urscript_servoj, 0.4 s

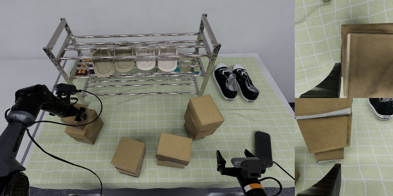R joints 2 1 3 -3 25 3, 172 -300 124, 91 1 -42, 2 -100 2, 100. L joints 9 84 -69 -7 65 26, 319 331 178, 24 -6 -97, -23 -97 0, 88. Camera -5 7 749, 58 3 -82, 0 -100 -3
servoj([0.0358, 0.0102, 0.0438, -0.0520, 0.4382, 0.0509]) # right
rq_move(0) # right
servoj([0.1495, 1.4713, -1.2063, -0.1270, 1.1287, 0.4470]) # left
rq_move(31) # left

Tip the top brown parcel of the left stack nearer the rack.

servoj([0.1495, 1.4713, -1.2059, -0.1266, 1.1279, 0.4470]) # left
rq_move(43) # left
